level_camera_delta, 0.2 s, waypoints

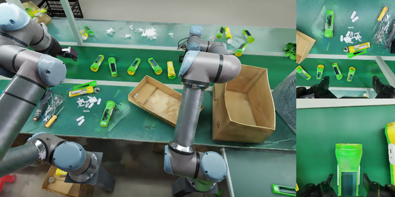R 308 906 939, 0 100 1, -99 -1 12, 63. L -368 517 573, 2 89 46, -100 0 4, 88. Camera 936, 1 82 57, 100 -1 0

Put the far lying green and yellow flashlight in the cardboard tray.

R500506500500501500499
